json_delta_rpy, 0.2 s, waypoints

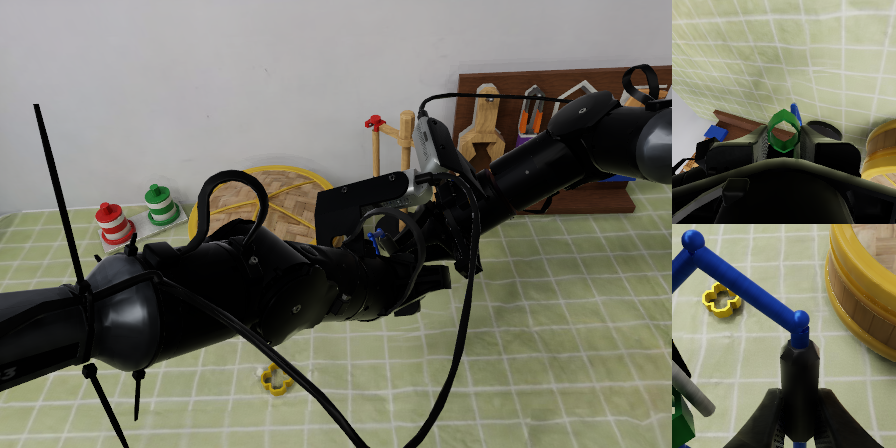R 384 -30 132, -3 78 -63, 100 2 -3, 13. L 323 -23 146, 50 -48 -72, 24 87 -42, 28. Camera 18 20 539, 71 4 -70, -1 -100 -7

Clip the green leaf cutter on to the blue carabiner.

{"right": {"rotation": {"roll": -0.2, "pitch": -0.6, "yaw": 0.2}, "grip": 0.00}, "left": {"position": {"x": 0.4, "y": -0.2, "z": -17.5}, "rotation": {"roll": 1.3, "pitch": 0.7, "yaw": 0.7}, "grip": 0.17}}
